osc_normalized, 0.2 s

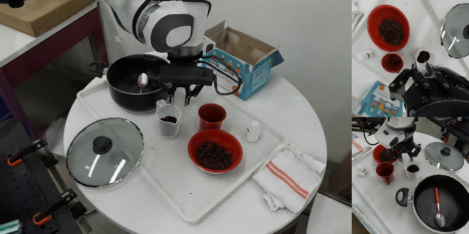R 599 -54 143, -6 1 -100, -75 66 5, 34. Camera 197 -524 711, 44 54 -72, 78 -62 2

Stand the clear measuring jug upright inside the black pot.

[0.004, -0.009, 0.000, 0.000, 0.000, 0.000, 0.19]
